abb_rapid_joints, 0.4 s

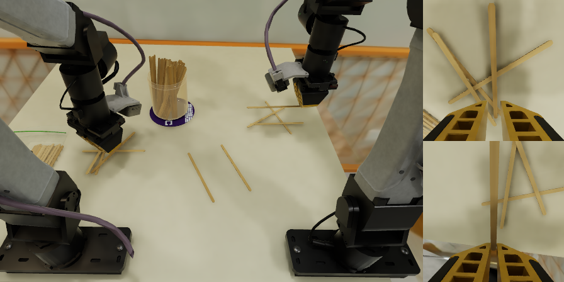R joints 3 103 73 -61 1 -95, 320 -218 81, -1 -1 -100, 99 13 -1, 4. L joints -4 84 42 -50 -1 27, 211 224 37, -2 3 -100, -50 -86 -2, 12. Camera -165 7 454, 69 -2 -72, 0 -100 3
T_ROB_R: MoveAbsJ [2.6,103.1,73.4,-61.2,0.9,-94.6], vmax, fine, tool0;
T_ROB_R: g_MoveTo 4.1;
T_ROB_L: MoveAbsJ [-3.5,84.0,42.2,-49.5,-1.2,27.1], vmax, fine, tool0;
T_ROB_L: g_MoveTo 11.5;

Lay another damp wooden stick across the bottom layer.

T_ROB_R: MoveAbsJ [2.6,103.1,73.5,-61.2,0.9,-94.5], vmax, fine, tool0;
T_ROB_R: g_MoveTo 1.8;
T_ROB_L: MoveAbsJ [-2.9,83.6,42.1,-49.7,0.4,28.2], vmax, fine, tool0;
T_ROB_L: g_MoveTo 11.1;
